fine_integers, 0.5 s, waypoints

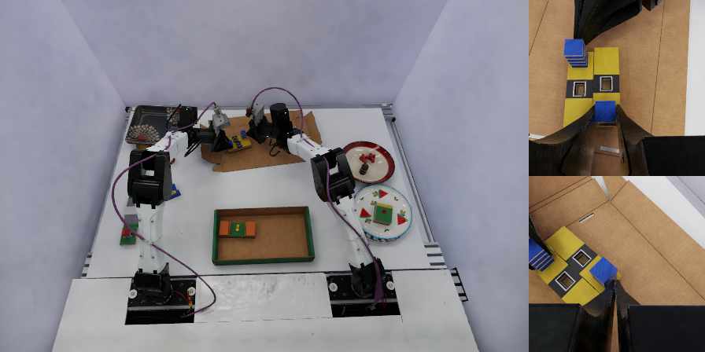R 583 42 50, 48 80 -36, 86 -51 2, 0. L 532 113 51, 27 -86 -43, -95 -31 0, 18. Camera -158 4 953, 51 -2 -86, -3 -100 1
58299,4185,5008,-19191,-11080,-13329,0,53199,11270,5094,17992,-13098,11352,1790

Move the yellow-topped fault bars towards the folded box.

57749,1180,8216,-18905,-11110,-13192,398,53031,11054,7145,17526,-13121,11453,0
